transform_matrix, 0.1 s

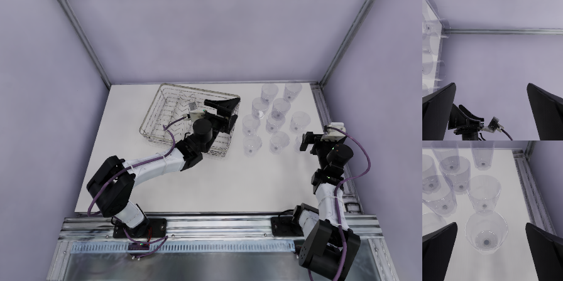R 310 -390 168, 98 -9 -15, -8 -100 4, 89. L 351 -61 296, 89 -45 -1, 0 -1 100, 90. Camera -163 16 948, 51 1 -86, -1 -100 -2
right matrix: 0.157 -0.081 0.984 0.310 0.028 -0.996 -0.087 -0.390 0.987 0.041 -0.154 0.168; gripper: 0.089
left matrix: 0.447 0.004 0.895 0.351 0.895 -0.008 -0.447 -0.061 0.006 1.000 -0.007 0.296; gripper: 0.090

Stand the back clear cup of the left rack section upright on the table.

right matrix: 0.284 -0.072 0.956 0.283 -0.022 -0.997 -0.069 -0.384 0.959 -0.002 -0.285 0.186; gripper: 0.090
left gripper: 0.089
